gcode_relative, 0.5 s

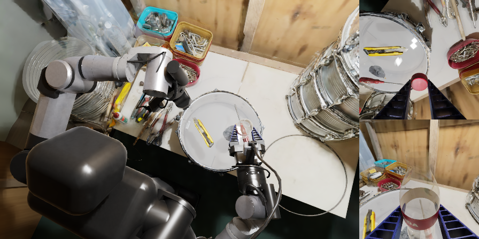R 365 -328 284, 90 41 -17, 42 -91 1, 55. L 389 -88 302, 9 -8 -99, 64 77 0, 32. Camera 155 -273 1078, 19 22 -96, 37 -92 -14

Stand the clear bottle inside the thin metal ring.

T1 G91 G1 X10.5 Y-144.0 Z-1.7 A0.3 B0.1 C-20.7 S13.8
T2 G91 G1 X22.2 Y-43.4 Z-76.7 A-3.8 B-4.8 C-4.3 S0.0
